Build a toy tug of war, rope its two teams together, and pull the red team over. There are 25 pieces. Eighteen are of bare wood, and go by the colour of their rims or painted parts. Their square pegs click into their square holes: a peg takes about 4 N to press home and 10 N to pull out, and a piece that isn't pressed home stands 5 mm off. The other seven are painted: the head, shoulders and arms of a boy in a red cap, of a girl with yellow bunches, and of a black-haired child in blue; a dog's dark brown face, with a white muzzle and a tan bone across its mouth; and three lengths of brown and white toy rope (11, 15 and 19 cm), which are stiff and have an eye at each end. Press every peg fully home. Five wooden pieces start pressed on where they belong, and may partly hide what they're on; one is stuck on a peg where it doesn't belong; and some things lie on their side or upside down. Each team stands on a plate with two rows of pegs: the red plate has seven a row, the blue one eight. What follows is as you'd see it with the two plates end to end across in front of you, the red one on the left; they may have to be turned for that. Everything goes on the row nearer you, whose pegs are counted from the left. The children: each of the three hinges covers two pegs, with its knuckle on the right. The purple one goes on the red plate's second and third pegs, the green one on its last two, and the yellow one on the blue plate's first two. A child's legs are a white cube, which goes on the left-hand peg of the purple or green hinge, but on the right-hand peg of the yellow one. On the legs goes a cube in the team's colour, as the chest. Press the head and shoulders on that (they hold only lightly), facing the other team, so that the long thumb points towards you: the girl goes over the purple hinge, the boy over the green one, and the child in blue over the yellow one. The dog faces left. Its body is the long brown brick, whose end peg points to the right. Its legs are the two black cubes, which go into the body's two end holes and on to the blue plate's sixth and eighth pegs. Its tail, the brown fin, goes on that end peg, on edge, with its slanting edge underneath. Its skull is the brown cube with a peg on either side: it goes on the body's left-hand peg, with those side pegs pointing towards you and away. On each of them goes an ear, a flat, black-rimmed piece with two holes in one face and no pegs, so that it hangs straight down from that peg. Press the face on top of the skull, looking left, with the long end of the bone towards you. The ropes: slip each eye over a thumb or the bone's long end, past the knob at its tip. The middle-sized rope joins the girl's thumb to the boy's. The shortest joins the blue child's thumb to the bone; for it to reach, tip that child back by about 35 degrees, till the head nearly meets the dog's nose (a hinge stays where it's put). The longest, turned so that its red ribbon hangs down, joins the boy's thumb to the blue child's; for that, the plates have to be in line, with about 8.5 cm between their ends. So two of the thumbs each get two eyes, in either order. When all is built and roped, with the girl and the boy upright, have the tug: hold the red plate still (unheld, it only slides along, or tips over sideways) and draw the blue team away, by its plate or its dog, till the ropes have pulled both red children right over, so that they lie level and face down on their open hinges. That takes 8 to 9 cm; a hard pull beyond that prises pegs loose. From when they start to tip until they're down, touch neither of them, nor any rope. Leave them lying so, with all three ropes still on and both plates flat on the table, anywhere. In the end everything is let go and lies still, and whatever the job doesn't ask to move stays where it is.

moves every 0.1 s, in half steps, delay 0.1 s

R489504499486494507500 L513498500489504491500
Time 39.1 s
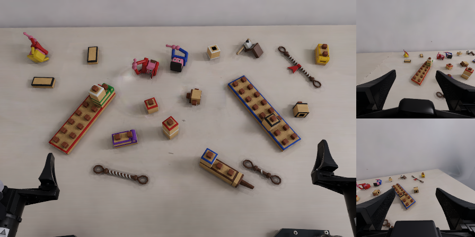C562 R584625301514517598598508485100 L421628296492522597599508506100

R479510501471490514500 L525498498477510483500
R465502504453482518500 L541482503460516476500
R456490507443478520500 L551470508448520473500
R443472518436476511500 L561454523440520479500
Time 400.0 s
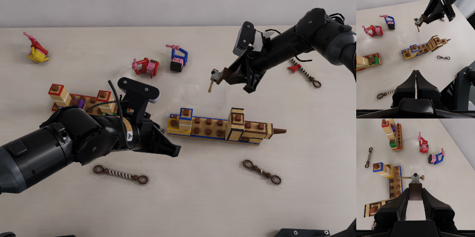C562 R531639350447584510525504597031 L490630310541582540584482450000

R513476379498482465490
R519482396500486468490
R521492425505490473490
R518498449507490478490
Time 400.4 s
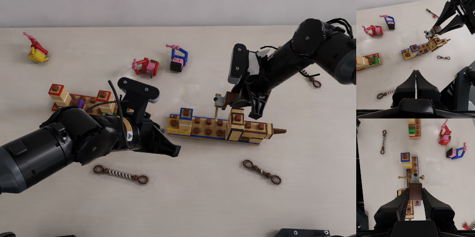C562 R532636332461592506516500599031 L490630310541582540584482450000

R515514469506494485490
R510528480499498492490
R507522491
R504510501
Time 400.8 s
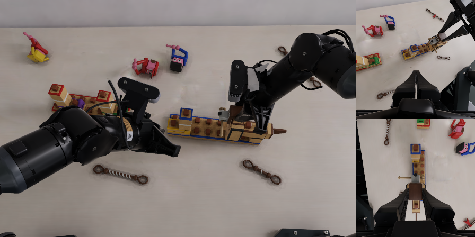C562 R534639327466594504513501599031 L490630310541582540584482450000

R501502504
R501500504
R503500503
R503500503
R503500503
R503500503
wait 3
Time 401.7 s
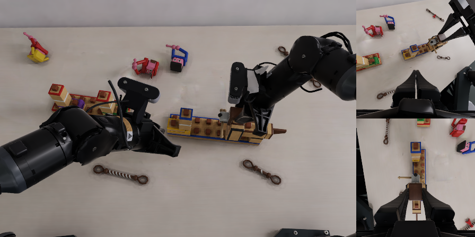C562 R534639327467594505513500599031 L490630310541582540584482450000

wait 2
R501502504500498500490
R503506503
R501508504
R501512502
R501510502
R501510502
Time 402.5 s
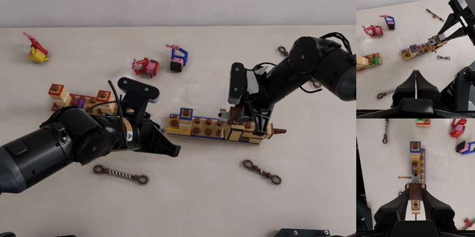C562 R534640328467594505512499599031 L490630310541582540584482450000

R500508500
R500508500
R500508500
R500506500
R500506500
R500506500
R500506500
R500504500
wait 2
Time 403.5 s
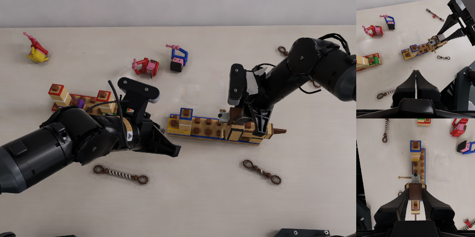C562 R534641328467594505512499599031 L490630310541582540584482450000

hold
R500504500
R500506500496498501490
R500508500
R500508500
R500506500
R500508500
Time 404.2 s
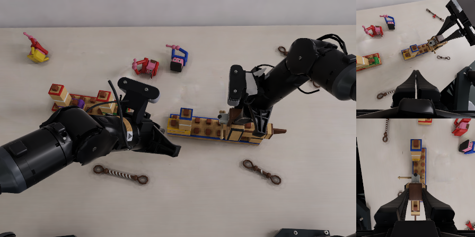C562 R534642328467594503511500599031 L490630310541582540584482450000

R500508500
R500508500
R502508499
R502504499
